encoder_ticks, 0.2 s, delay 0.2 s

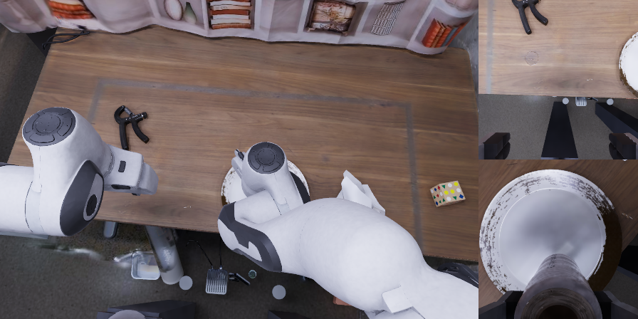R joints 14 5 12 -151 -2 156 125, 380 -54 133, 0 0 -100, -78 -63 0, 50. L joints 1 -37 0 -160 0 120 45, 322 254 307, -4 1 -100, 1 -100 -1, 78. Camera 147 -28 1020, 35 3 -94, 10 -100 0
2212,2106,2190,328,2024,3822,3467,50,2055,1621,2045,232,2051,3411,2555,78

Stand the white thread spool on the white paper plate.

2226,2167,2172,332,1973,3881,3520,42,2055,1621,2045,232,2051,3411,2555,78
